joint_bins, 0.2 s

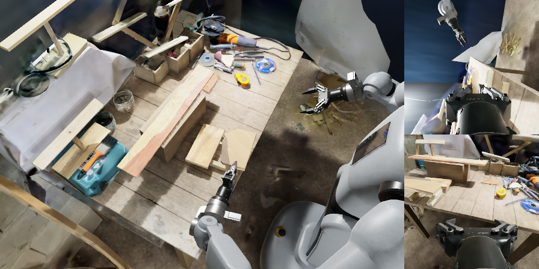R joints -120 74 70 134 19 -31 -36, 303 -343 117, 79 20 -57, 25 -97 0, 102. L joints 14 -29 63 -87 43 -43 -30, 427 58 110, 9 -98 -18, -15 17 -97, 17. Camera 290 566 1130, 26 -47 -84, -88 -47 -1

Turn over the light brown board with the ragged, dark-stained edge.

128 128 128 128 128 128 128 255 130 120 126 142 162 130 105 0
